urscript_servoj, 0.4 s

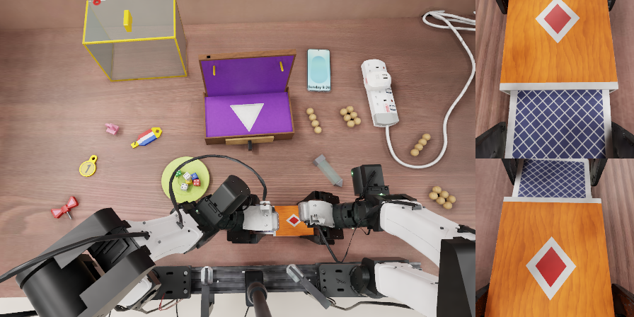R joints 1 81 16 -24 -45 -90, 140 -128 18, 0 70 -71, 100 -1 0, 74. L joints -50 93 22 14 25 35, 141 -22 15, 1 -66 -75, -100 1 -3, 67. Camera 63 33 785, 30 0 -95, -1 -100 -1
servoj([0.0197, 1.4176, 0.2852, -0.4171, -0.7858, -1.5650]) # right
rq_move(60) # right
servoj([-0.8681, 1.6156, 0.3835, 0.2402, 0.4344, 0.6120]) # left
rq_move(79) # left

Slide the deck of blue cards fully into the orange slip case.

servoj([0.0215, 1.4166, 0.2800, -0.4202, -0.7983, -1.5803]) # right
rq_move(77) # right
servoj([-0.8739, 1.6139, 0.3898, 0.2393, 0.4485, 0.5920]) # left
rq_move(43) # left
